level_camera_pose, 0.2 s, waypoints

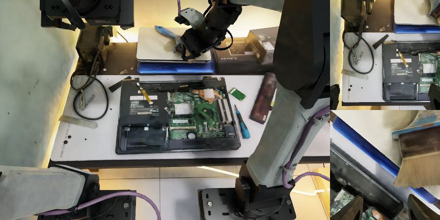R 83 443 479, -31 92 23, 76 10 64, 47. L -117 253 347, -1 89 46, 100 0 3, 90. Camera 563, 1 84 54, 100 -1 0
R521611370469592523576510564047 L471563337499589546600500503090

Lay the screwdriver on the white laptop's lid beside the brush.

R532608363479592534586501551046
